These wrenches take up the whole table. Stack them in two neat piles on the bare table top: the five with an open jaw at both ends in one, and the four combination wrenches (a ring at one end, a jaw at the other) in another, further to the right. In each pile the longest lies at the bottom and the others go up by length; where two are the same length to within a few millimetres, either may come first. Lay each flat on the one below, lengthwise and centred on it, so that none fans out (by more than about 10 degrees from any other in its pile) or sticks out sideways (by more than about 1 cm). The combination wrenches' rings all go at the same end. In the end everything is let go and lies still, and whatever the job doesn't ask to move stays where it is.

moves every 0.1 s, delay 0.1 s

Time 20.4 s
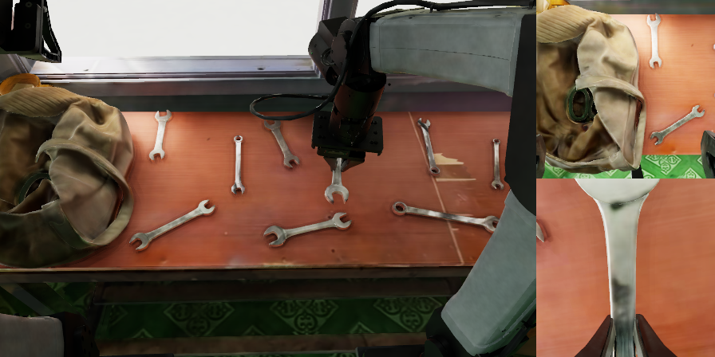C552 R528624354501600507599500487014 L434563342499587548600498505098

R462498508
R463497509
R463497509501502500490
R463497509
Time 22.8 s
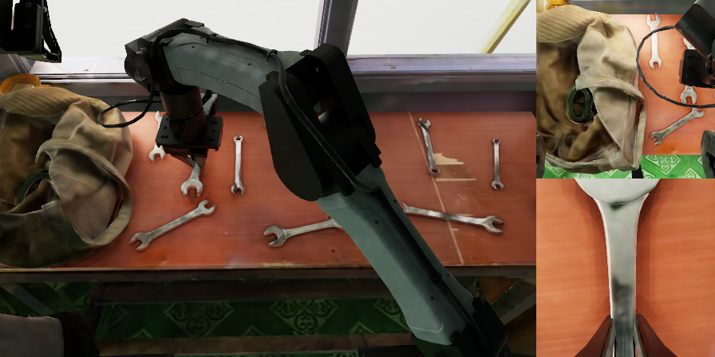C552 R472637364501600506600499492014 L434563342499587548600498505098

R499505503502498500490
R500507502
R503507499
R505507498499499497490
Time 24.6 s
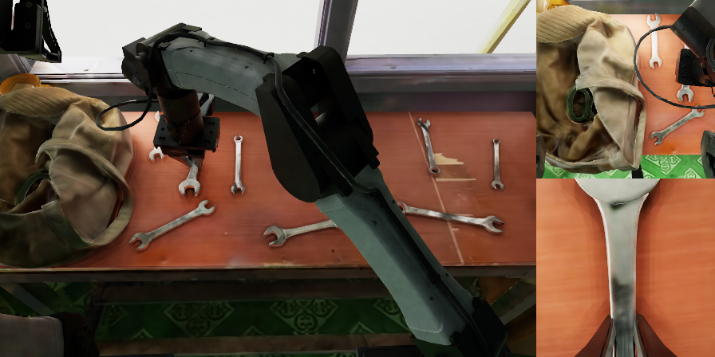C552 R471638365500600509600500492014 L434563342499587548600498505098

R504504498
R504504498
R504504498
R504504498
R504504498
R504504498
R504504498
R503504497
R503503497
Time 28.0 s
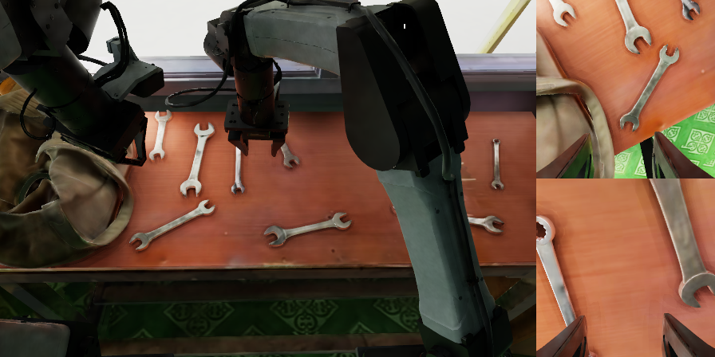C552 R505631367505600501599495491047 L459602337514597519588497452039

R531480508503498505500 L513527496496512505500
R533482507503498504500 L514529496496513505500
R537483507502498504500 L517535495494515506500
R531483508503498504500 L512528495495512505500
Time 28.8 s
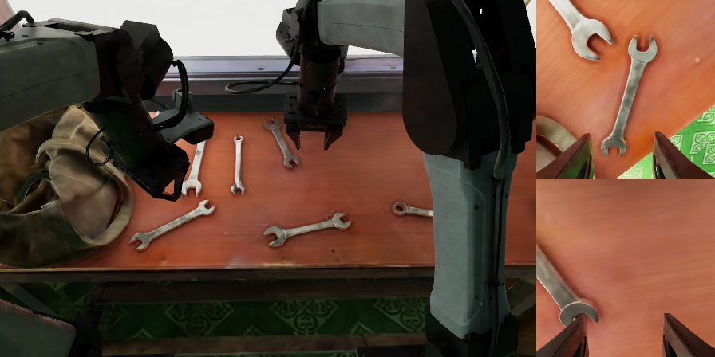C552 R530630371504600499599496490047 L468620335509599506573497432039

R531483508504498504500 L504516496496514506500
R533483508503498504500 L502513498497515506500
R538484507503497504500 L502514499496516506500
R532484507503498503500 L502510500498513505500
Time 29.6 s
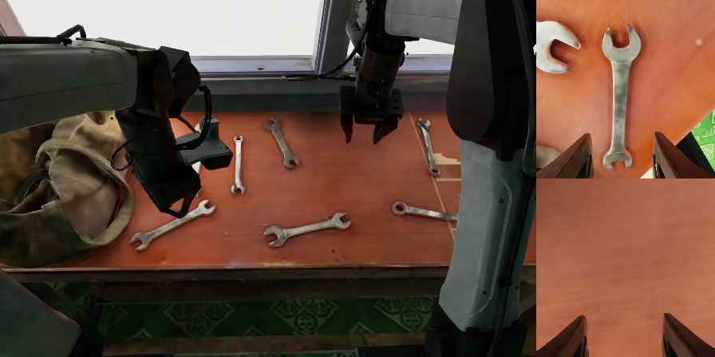C552 R552630375503600498599497489047 L469626334502600498560498420039

R532483507504498503500 L501504502500506502500
R533483509504497503500 L501503502501504501500
R537483510504497503500 L501504502501504501500
R532484512504498503500 L501504500500503501500
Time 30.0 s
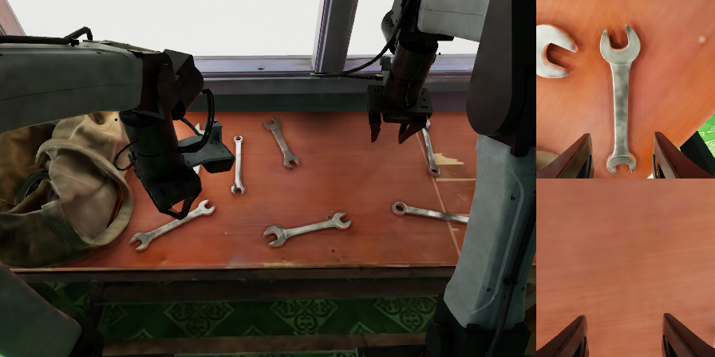C552 R564629375502600497599497489047 L469627334501600499558499418039

R531493511503498503500 L500504499499503502500
R532503511502497503500 L500504498499503502500
R532510510501497503500 L500504498499503502500
R531513508500498502500 L500503498499503501500
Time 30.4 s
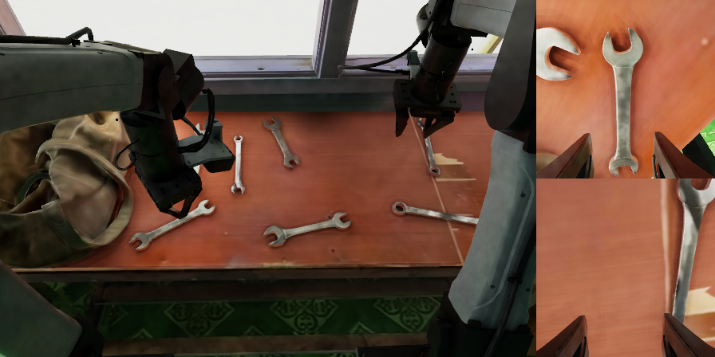C552 R575630377502600497599498489047 L469627335501600499557499418039

R525511510502498502500 L501503498499503501500
R519508512503498502500 L501503498
R515504511503498502500 L501503498
R511504510503499502500 L501503498
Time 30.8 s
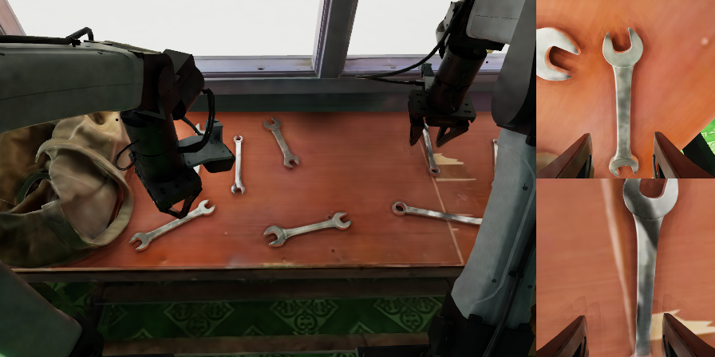C552 R582635377501600495599498489047 L469627335501600499557499418039

R509504510503499502500 L501503498
R507505510503499502500 L500503498
R507505509502500502500 L500502499
R505505508503500502500
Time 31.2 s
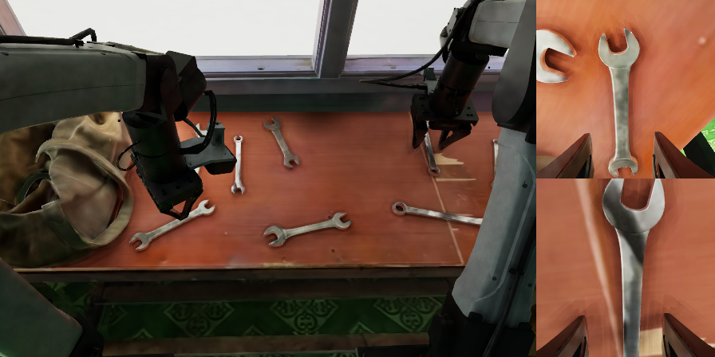C552 R583638378501600495600498490047 L470627334500600498556498417039

R504505508503500502500
R503507507
R503507503
R503506503
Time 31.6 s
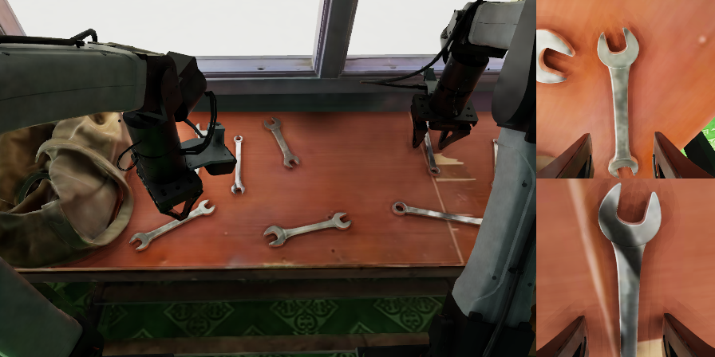C552 R584638379501600497600499491047 L470628334500600498555499417039

R503506503
R502506502
R502506502
R503506502
R502506502
R502506502
R502506502
R502506502
R502506502
R502506502 L497509499
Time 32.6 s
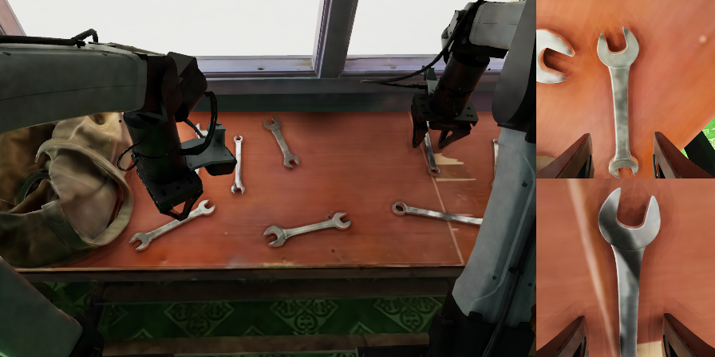C552 R584638379500600498600500490047 L470628334500600498555499417039

R502506501 L495517498500499500500
R502506501 L494517496
R502506500 L493514496
R502506500 L494512499
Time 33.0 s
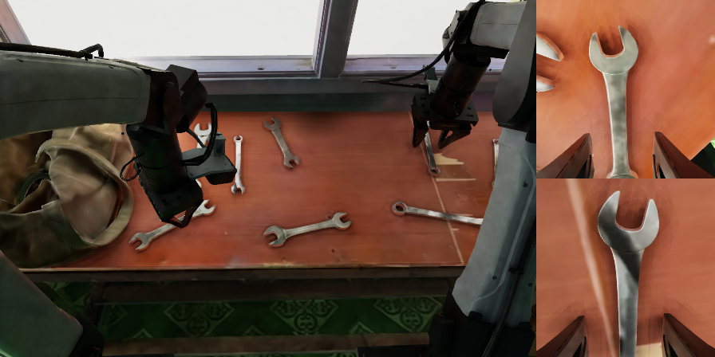C552 R584638379500600498600500490047 L469633333500600498555499416039

R502506500 L494511499
R501506500 L494509499
R501506500 L494507500
R502506500 L495507501
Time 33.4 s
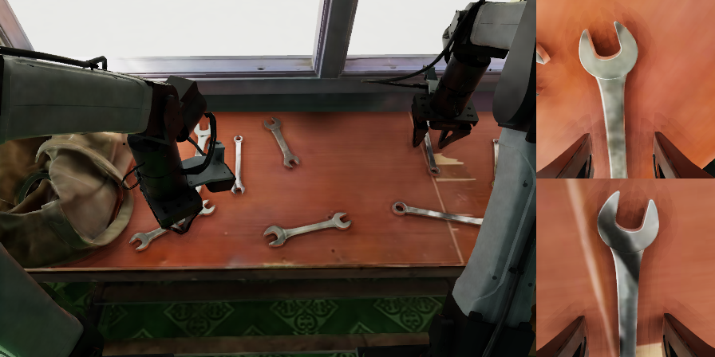C552 R584638379500600498600500490047 L469636333500600498554499416039

R502506500 L495507501
R502506500 L496507500
R501506500 L496506500
R501506500 L496504500
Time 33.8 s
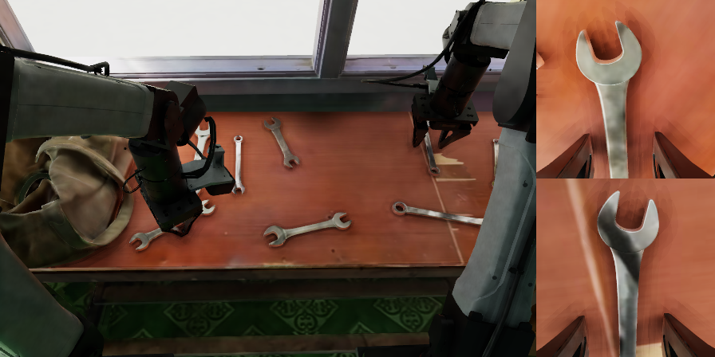C552 R584638379500600498600500490047 L469638333500600498554499416039

R502506500 L496505500
R502506500 L496504500
R502506500 L496504500
R502506500 L496504500
R501506500 L496504500
R501506500 L496504500
R502506500 L496504500
R502506500499500501460 L496504500500497500461
R502506500499500501460 L496504500500497500461
R502505497498501501474 L496504497498497500485
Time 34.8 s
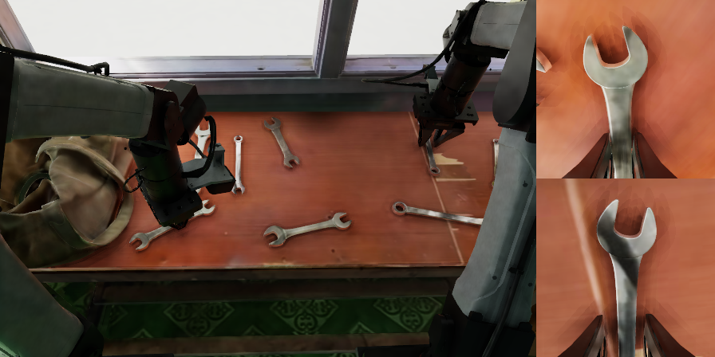C552 R584638380500600499600500490010 L469638334500600500554500416011

R501505497498500501491 L495504497498497500490
R501505497498500501491 L495504497498497500490
R500505497498500501491 L495504497498498500490
R501493500 L497492500498498500490
R502481503 L498480504498498500490
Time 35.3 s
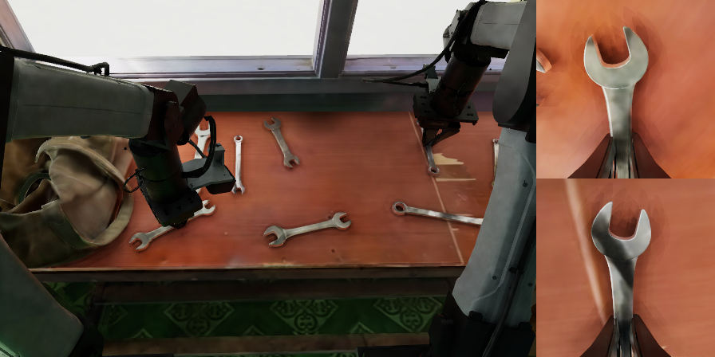C552 R584638380500600498600500490010 L468638333499600498554499416012

R502468500499509501491 L499468513499489500490
R501457496501517500491 L502458526504481499490
R501458491504523499491 L503462539505475498490
R500459487506526498491 L503469544504473499490
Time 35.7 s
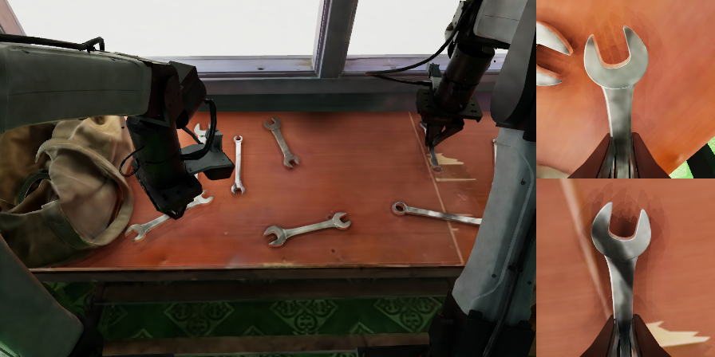C552 R584635377498600491598500481010 L469629337499600497563498422012

R500461487507522498491 L502480538503477499490
R499466485506521498491 L502487538503479499490
R499474483505521499491 L502490541502479499490
R499478481505522499491 L503492548502478499490
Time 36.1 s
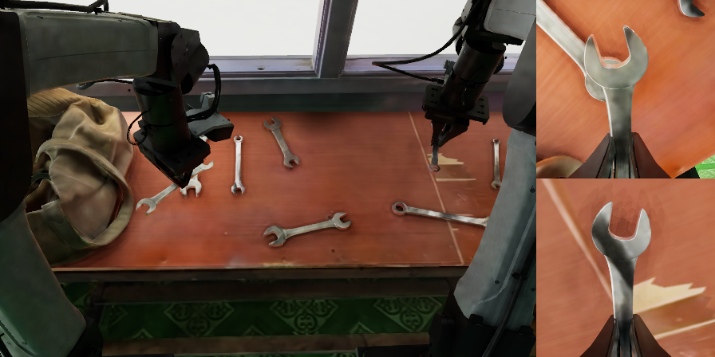C552 R584631371498600492591498460010 L471626351499600497578499437012

R500477480505524498491 L503493549502476499490
R499476479506525498491 L502492549502475499490
R499476483506522498491 L501492540503478499490
R499477480506524498491 L500500536503476499490
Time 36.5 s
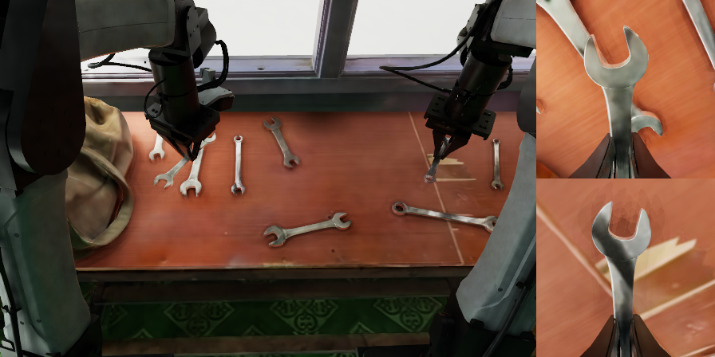C552 R583630364498600492583497444010 L472626363500600497588499452012

R499479477506526498491 L500506532502473499490
R499479473505529498491 L499512527501470499490
R499479473505531498491 L498513520501469499490
R499480473505531498491 L497508513502473499490
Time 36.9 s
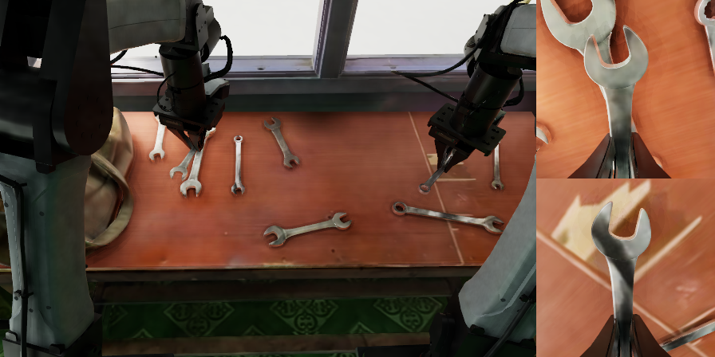C552 R583629356498600493566496425010 L472632369499600495596499473012

R498482472505532498491 L498503512503477499490
R498483472505532498491 L497500509503484499490
R498483472505532498491 L496501507502489499490
R499485474505532498491 L496501505501493499490
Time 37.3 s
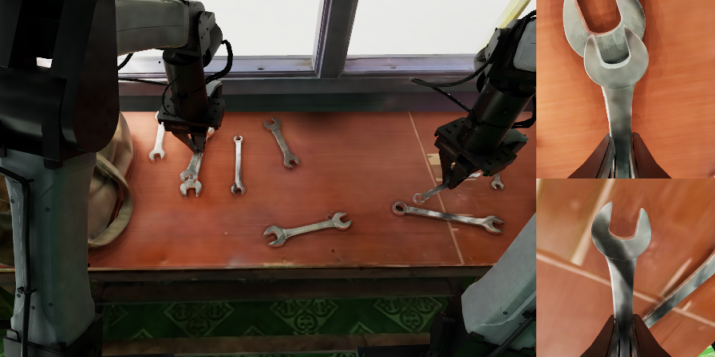C552 R582628346498600493542495409010 L473633372500600498599500489012

R499487477505532498491 L495500503500495500490
R499495482505531498491 L495500502500496500490
R499500486504529498491 L495500502500496500490
R499500490503524499491 L495500502500496500490
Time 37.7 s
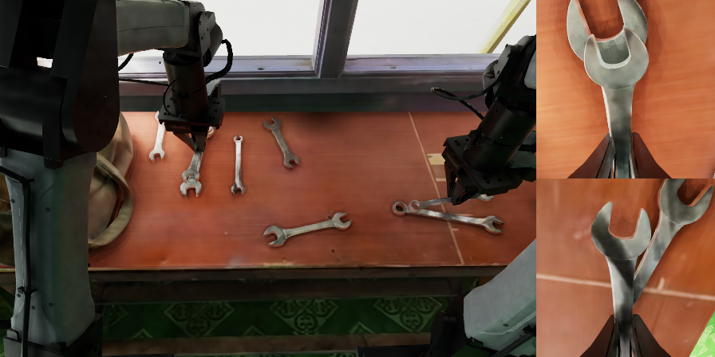C552 R582630339497600495515496401010 L473634372500600498599500490012

R500500493503522499491 L495500502500496500490
R501498497505521498491 L495500502500496500490
R500498498504519499491 L495500502500496500490
R500496498504516499491 L495500502500497500490
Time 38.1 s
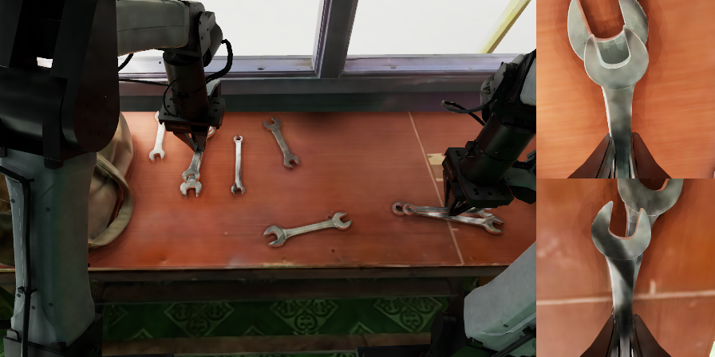C552 R582633337497600495496495400010 L473634372500600498600500490012

R500496500504515499491 L495500502500497500490
R500497499503514499491 L495500502500497500490
R500496499503511499491 L495500502500497500490
R500496499503508499491 L495500502500497500490
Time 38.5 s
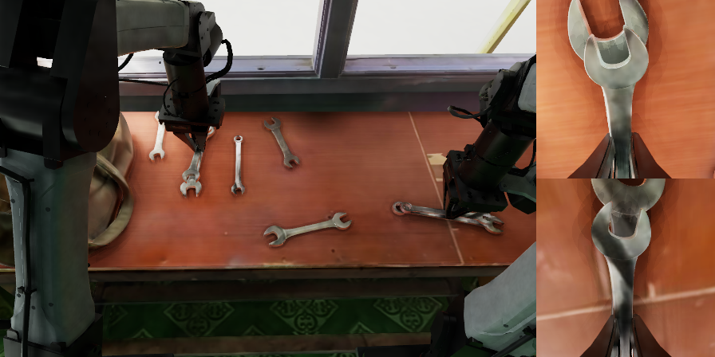C552 R582635337497600497484496401010 L473634372500600498600500490012

R500496499502505499491 L495500502500497500490
R500495499502504499491 L495500502500497500490
R500494500502503499491 L495500502500497500490
R500494499502503499491 L495500502500497500490
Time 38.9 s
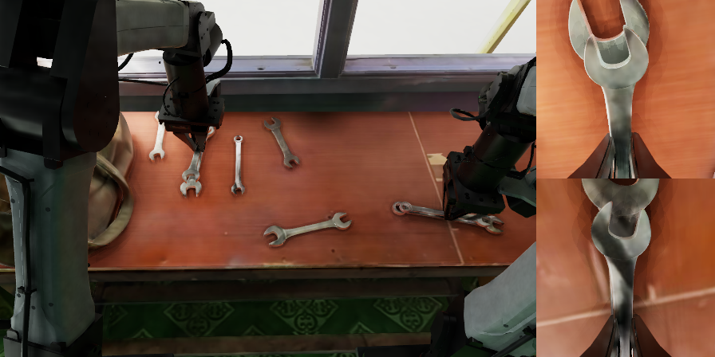C552 R582636337497600497482496402010 L473634372500600498600500491012

R500494499502502499491 L497499502
R500494499502502499491 L499499502
R500494499
R500493500 L500498501
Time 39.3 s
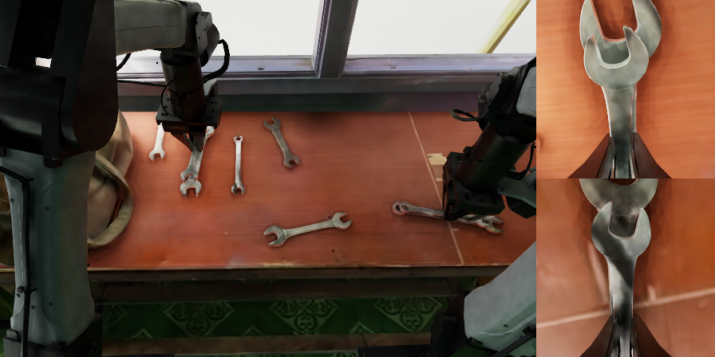C552 R582636337497600497482497402010 L472634372500600498600500493012

R500493500 L500498502
R500493500 L500497502
R500493500 L500498502
R500493500 L500498502
R500493500 L500497502
R500493500 L500498502
R500495500 L500498502
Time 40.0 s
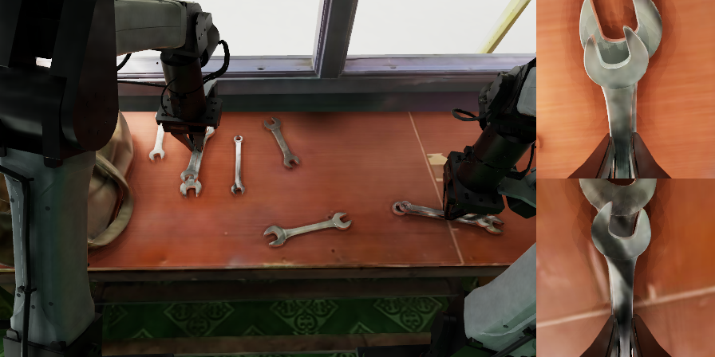C552 R582635338498600499481498402010 L472634372500600498600500493012

R500498500 L500498502
R500500499 L500498502
L500498502
L500498502
L500497502
L500498502
L500498502
L500498502
L500498502
L500498502
L500497502
R501502499 L501500500
R501504498 L502502498
R501504498 L501502497
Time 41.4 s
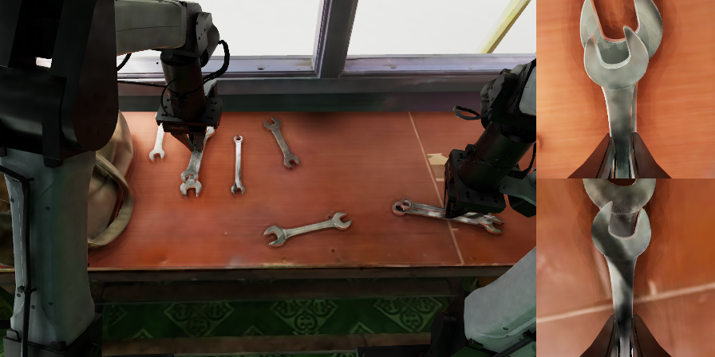C552 R581635337498600499480498402010 L472634372500600498600500493012

R502505499 L502505494
R503506500 L502506492
R503505501 L502504493
R502505500 L502502494
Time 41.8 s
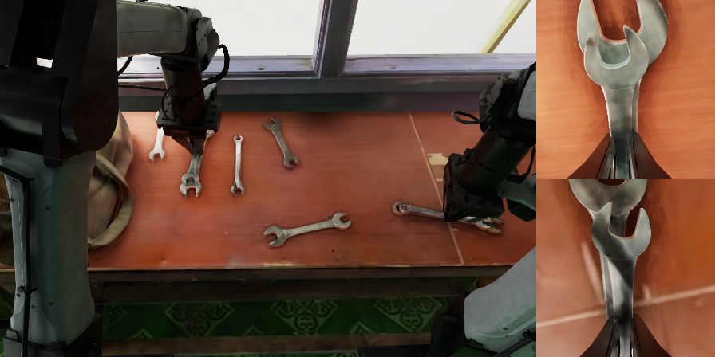C552 R581636336498600499480498402010 L472636372500600499600500494012

R502505501 L501503493
R502505501 L501503493
R502504501 L501502493
R502504501 L501502492
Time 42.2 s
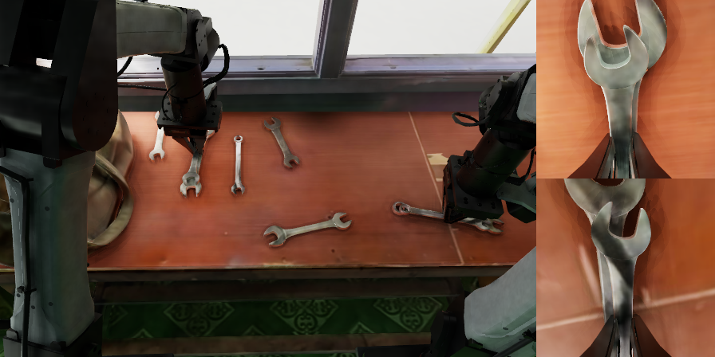C552 R582636336498600499480499402010 L472636372500600499600500494012

R502504501 L501502492
R502504501 L501502492
R502504501 L501502492
R502504500 L501502492
R502504500 L501502493
R501504500 L501502494
R501504500 L501502495
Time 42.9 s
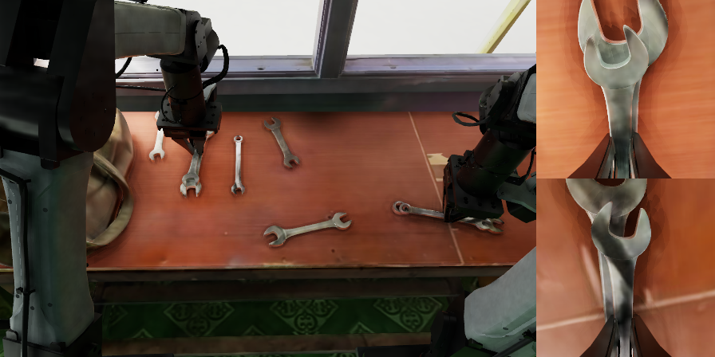C552 R582636337498600500480499402010 L472636372501600500600499494012

R501504500 L502502496
R501497500 L502502496
R501490500 L502502496
R502486503 L502502496
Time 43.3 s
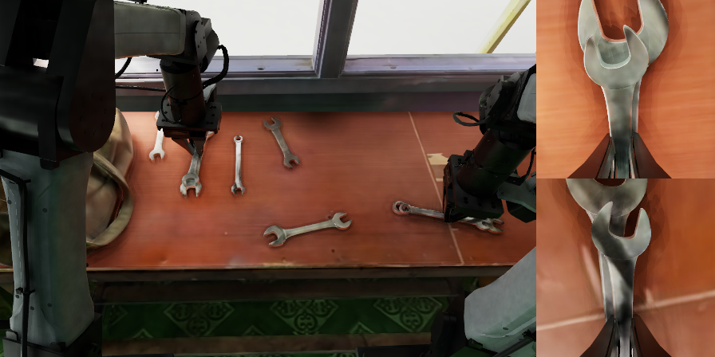C552 R582636336498600499480498402010 L472636372501600500600499494012

R504482509 L502502496
R506487514503500499491 L502502496
R505494512504500499491 L502502496
R503501508 L502502496
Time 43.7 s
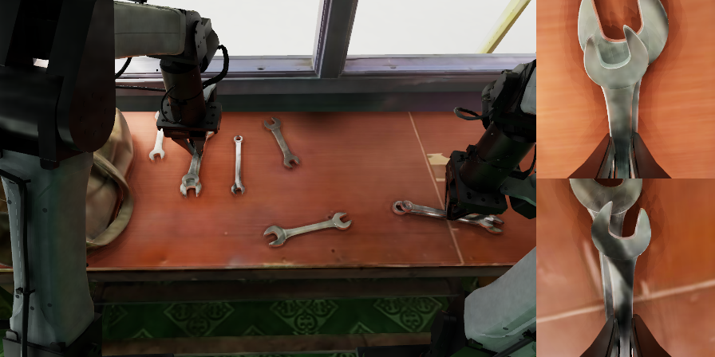C552 R582634336497600498480497402010 L472636372500600500600500494012

R502504506 L502502497
R501506503 L502502497
R500508500 L502502497
R499510498 L502502497
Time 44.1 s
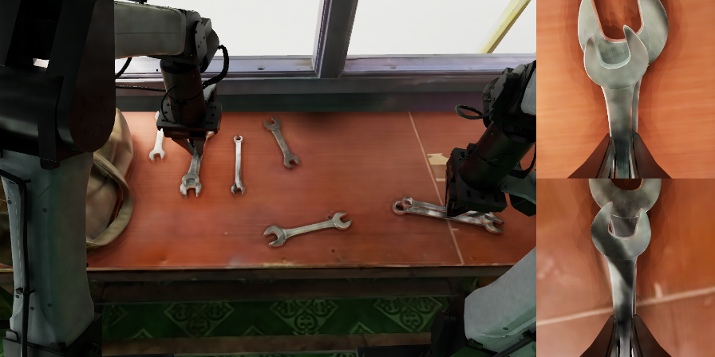C552 R582635338498600501480501402010 L472636372500600500600500494012

R499509499 L502502497
R499508498 L502502497
R500506499 L502502497
R500505499 L502502497
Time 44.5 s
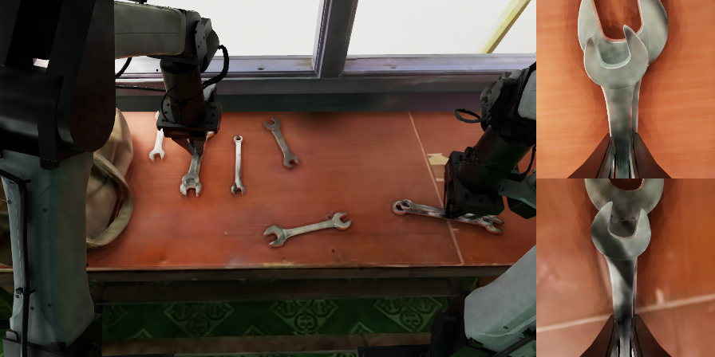C552 R582636338498600501480500402010 L472636372500600500600500494012

R500504499 L502502497
R499504499 L502502497
R499504499 L502502497
R499504499 L502502497
R499504499 L501502497
R499504499 L502502497
R499504499 L502502497
R500504499 L502502497
R500500499498499501514 L502499497499502500514
R500497499 L502497497
R500496500499499500536 L502497498499502500535
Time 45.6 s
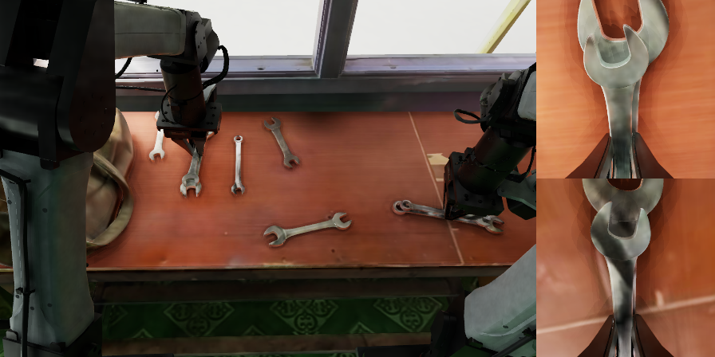C552 R582637338498600499480499402022 L471636371500600499600500494024

R501494503500500500526 L503496500500501499525
R501494504501500500512 L503496501501501499512
R501494504 L504496502
R502494504 L504495502
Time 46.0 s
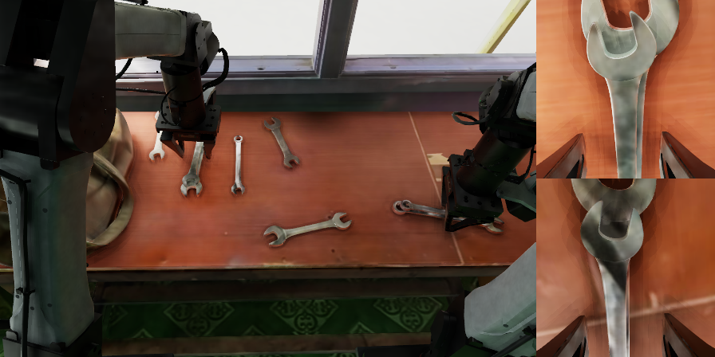C552 R582637337497600499480498402047 L471637370499600498600501494048

R502494504 L504494503
R503482508 L505482507
R504470511 L506470511
R504459511502499494500 L512462510504509498500
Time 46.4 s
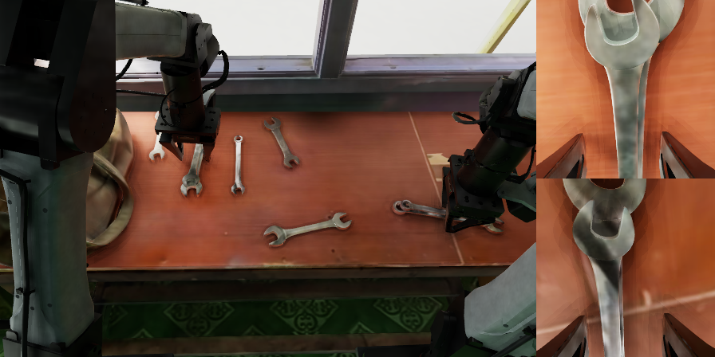C552 R582634336496600495480495402048 L471635368498600494600501494048

R504454508503499488500 L518460508506516497500
R503450500502500484500 L526470492505522497500
R502446499503501482500 L533473487506525496500
R504457501504502485500 L527477489507520496500
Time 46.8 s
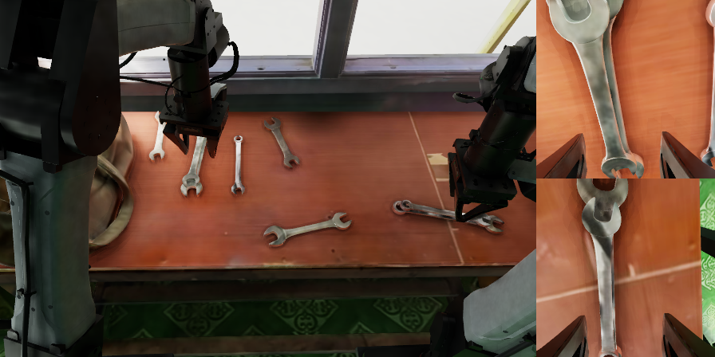C552 R581623335506599491482493402048 L477629365498600494597501478048

R506462503505503487500 L528483486505518497500
R505463502504502490500 L530487485504518497500
R504463503505502491500 L532487484504518497500
R504471506506501493500 L535486484505518496500
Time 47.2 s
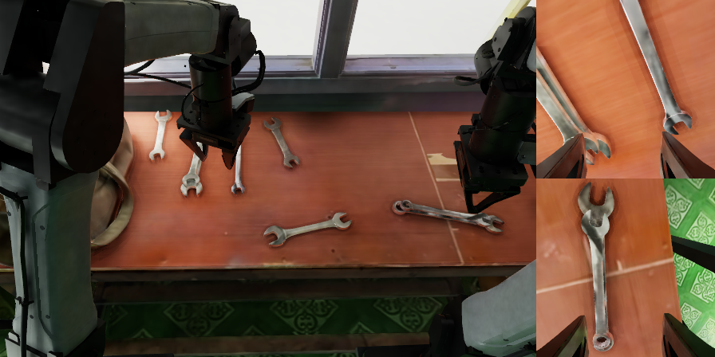C552 R582615333514599490481493402048 L486629357497600493592500460048

R503479506506501494500 L535485483505518496500
R502485504505501496500 L533485484504517496500
R501485504505501497500 L535486483504518496500
R501485504505501497500 L536486482504518496500
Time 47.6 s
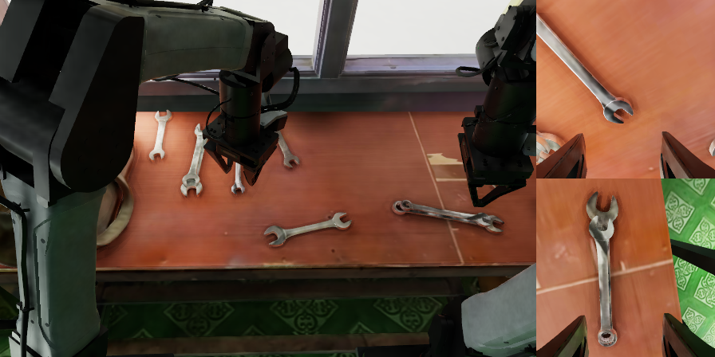C552 R582613334516598492481495402048 L497628349496600494582500442048

R501485504505501497500 L534486484504517495500
R501485504505501497500 L535486483504517495500
R501485504505501497500 L536486482504518495500
R501485504504501497500 L534486483504517495500
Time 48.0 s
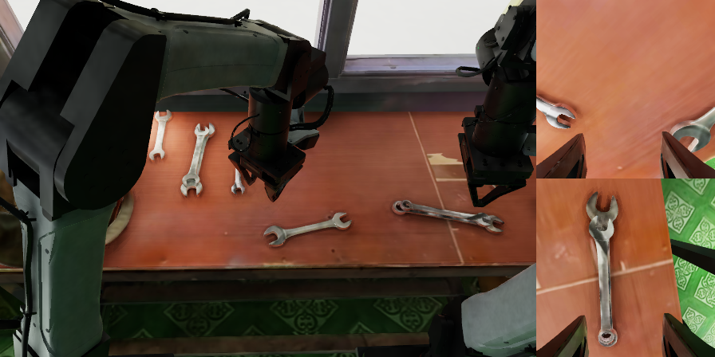C552 R582612334517598493480496402048 L508628341495600495570500429048

R501488504504501497500 L534494483503518495500
R501493503502501498500 L533502485503518495500
R501496501 L529505486502517496500
R501497501 L524510487501518497500
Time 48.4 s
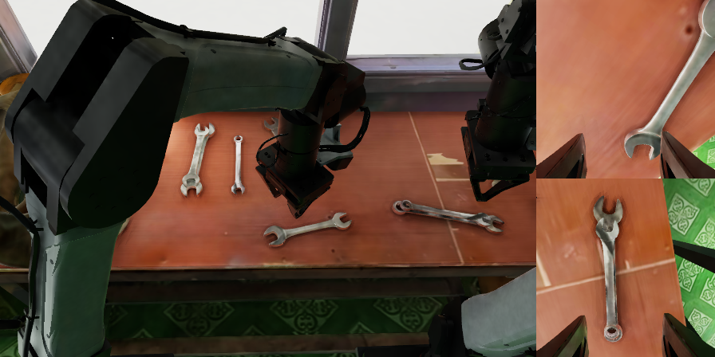C552 R582610335518598494480498402048 L517630335498600498557500418048

R500497501 L519513491501517498500
R500497501 L516515492500517499500
R500497501 L512512494499513500500
R500497501 L510511497499514499500
